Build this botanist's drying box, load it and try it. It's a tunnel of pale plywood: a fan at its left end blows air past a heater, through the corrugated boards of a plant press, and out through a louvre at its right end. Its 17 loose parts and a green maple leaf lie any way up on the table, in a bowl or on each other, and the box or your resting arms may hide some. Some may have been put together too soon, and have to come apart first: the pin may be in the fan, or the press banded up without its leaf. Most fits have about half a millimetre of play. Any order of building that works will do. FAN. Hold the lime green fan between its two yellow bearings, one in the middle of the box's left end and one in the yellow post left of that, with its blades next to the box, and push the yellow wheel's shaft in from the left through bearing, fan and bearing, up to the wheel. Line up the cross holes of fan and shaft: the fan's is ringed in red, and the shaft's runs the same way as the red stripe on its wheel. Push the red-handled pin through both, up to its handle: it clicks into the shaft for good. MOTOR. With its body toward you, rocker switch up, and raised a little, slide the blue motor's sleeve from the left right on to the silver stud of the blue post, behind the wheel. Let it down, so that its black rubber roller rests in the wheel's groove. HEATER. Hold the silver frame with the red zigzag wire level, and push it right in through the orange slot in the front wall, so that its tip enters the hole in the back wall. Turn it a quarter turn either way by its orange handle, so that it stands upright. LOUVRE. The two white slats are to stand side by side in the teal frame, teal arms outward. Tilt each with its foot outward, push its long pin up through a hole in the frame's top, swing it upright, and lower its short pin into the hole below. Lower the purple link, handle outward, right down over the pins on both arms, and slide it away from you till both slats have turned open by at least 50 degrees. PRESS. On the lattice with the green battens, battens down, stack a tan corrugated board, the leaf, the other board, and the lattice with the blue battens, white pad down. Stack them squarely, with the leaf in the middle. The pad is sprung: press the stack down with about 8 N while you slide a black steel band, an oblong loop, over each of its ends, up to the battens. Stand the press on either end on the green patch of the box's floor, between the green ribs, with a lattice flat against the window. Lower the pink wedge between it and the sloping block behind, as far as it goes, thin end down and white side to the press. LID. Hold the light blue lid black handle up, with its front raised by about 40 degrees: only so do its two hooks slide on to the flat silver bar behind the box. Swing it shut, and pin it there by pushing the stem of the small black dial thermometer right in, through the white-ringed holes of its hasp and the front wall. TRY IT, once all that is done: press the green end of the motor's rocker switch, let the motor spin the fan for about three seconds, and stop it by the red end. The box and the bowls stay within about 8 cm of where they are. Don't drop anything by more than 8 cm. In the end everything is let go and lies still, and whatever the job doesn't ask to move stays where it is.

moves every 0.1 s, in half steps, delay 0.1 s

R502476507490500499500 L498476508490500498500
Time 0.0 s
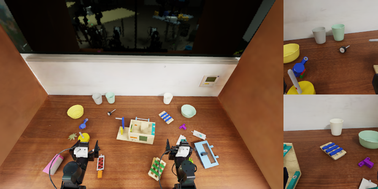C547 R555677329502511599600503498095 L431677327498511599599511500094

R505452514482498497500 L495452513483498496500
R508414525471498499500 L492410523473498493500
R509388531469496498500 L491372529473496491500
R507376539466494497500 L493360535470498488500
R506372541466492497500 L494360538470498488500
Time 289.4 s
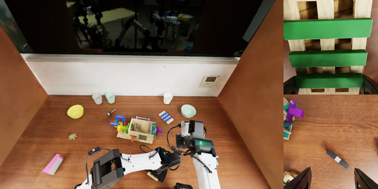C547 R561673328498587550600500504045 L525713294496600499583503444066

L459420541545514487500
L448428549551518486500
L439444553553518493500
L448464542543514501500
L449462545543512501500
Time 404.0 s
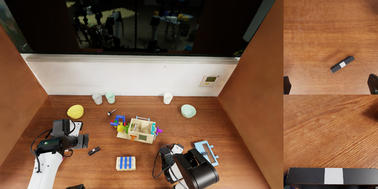C547 R566717329551551570582498442074 L422673326499587549600500503084

R500500500502500500489
R500500500502500500489
R500500500500500500489
hold
hold
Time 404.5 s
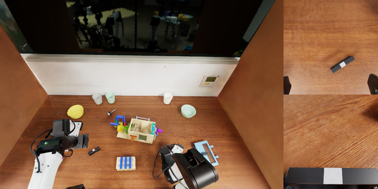C547 R566717329550550570582499442072 L422673326499587549600500503084

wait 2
R495476513505500503490 L522518487493504494495
R490452524511498505490 L544536474486508488495
R487440534517498506490 L550544467483508485494
R486432538519494507490 L564546467480508480494
R489436526512490503490 L574542467479508476494
R491436518510488502490 L578542468478508474494
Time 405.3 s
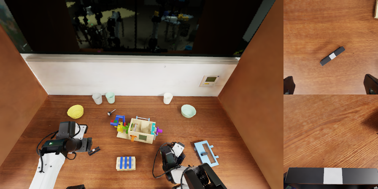C547 R565711330549550571582500443072 L429679322506591541600495497075

R488450514508480502490 L580544469478508472494
R488464507504472499490 L584544470477508469494
R488482499499468498490 L587544469477508469494
R479486501495464495490 L588542469477506469494
R469476515499460496490 L589542467477506469494
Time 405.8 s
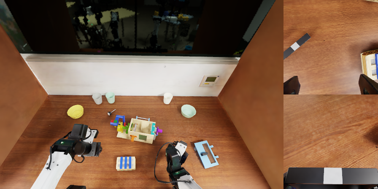C547 R565704330540548578588502453072 L444686317523593529597480490064

R462466525503458497490 L586540462474506471494
R460460529505458497490 L587540460474506471494
R455452532507456498490 L587540460474506471494
R451442537511456499490 L585540458473506470494
R447440536513456499490 L584540455470508472494
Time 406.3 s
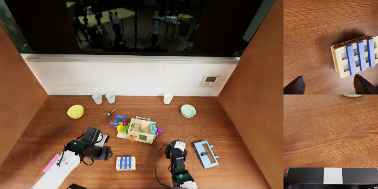C547 R560699332521548585597500476072 L462694311541590516591461485052

R445446529511454499490 L584540453470508472494
R449454522509458498490 L577536456472508474494
R443454521511452499490 L567532457471504476494
R434452516511448497490 L561532464473502477494
R421454509511442497490 L548534483482500481494
